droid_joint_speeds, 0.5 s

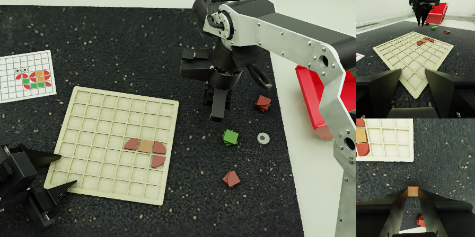R joints 21 121 87 -53 0 -57, 372 -151 35, 1 0 -100, 98 -20 1, 24. L joints -15 99 7 51 31 28, 237 132 14, 47 -67 -58, -84 -55 -5, 54. Camera 9 3 691, 44 -11 -89, -5 -99 10

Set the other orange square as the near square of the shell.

[0.37, -0.15, -0.14, 0.05, 0.02, 0.37, 0.81, 0.00, -0.01, 0.00, -0.01, 0.00, 0.00, 0.40]
